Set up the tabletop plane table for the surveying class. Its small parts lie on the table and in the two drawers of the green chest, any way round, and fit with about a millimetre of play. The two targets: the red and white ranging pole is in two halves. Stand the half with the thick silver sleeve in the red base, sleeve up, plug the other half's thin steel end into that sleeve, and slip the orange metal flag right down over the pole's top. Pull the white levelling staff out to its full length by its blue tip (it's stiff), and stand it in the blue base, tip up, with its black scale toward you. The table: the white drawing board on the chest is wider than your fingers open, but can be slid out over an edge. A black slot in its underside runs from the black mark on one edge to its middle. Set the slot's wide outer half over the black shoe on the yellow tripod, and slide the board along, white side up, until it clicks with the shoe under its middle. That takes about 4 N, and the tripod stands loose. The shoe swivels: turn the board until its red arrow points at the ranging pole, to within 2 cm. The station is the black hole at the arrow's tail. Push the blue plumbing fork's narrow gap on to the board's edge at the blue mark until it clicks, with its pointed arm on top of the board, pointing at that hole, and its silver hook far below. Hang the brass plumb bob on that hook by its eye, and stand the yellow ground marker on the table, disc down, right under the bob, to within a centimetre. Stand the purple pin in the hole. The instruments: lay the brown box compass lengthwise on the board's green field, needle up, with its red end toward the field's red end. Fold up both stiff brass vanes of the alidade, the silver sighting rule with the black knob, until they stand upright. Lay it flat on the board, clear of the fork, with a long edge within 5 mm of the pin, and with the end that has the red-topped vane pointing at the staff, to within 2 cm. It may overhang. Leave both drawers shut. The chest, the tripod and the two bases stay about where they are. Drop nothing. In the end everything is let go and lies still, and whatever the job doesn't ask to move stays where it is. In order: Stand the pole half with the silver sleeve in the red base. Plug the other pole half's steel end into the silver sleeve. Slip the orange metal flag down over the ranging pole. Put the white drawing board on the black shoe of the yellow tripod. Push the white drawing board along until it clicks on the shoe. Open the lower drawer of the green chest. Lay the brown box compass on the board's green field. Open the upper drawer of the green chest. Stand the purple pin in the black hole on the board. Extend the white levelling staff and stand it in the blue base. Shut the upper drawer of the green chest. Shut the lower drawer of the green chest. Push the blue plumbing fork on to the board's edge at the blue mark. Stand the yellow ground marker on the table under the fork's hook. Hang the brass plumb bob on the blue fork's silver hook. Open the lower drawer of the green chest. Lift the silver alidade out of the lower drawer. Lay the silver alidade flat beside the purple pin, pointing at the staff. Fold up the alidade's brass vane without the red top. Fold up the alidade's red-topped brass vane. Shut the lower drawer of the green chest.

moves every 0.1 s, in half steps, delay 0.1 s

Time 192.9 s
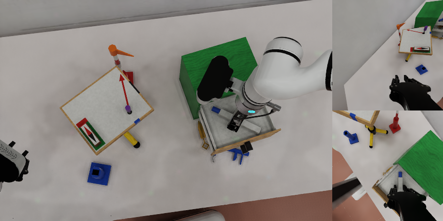C575 R544704303500600500545500589017e587593287 L425678279496585552576536446025e397576205

R498498500500500500484
R500498500500500500486
R500500500500500500486
R500500500500500500486
R500488500 L523492506501504494500
R500476500 L547486511499508488500
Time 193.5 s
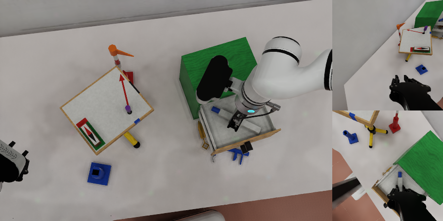C575 R544704302500600500545500589015e587592287 L426677279498585552576535446025e398574205

R498466502 L563480513498510482500
R500464502 L565476513496510479500
R500466502 L559476514498510482500
R481466494498494504490 L559476512498510480500e505488507
